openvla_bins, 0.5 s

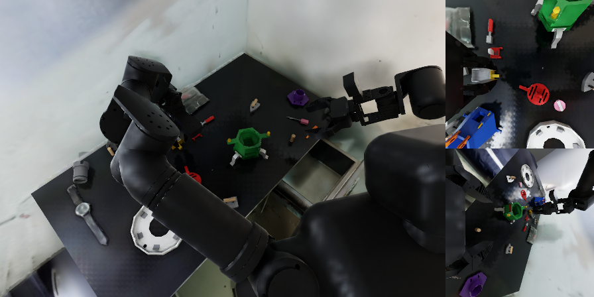R 261 -86 802, -80 17 58, 22 -81 54, 94. L -156 -28 879, 1 56 83, -74 57 -37, 23. Camera 767, 1 -56 -83

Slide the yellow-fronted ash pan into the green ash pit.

128 128 128 128 128 128 255 127 137 138 128 128 128 64
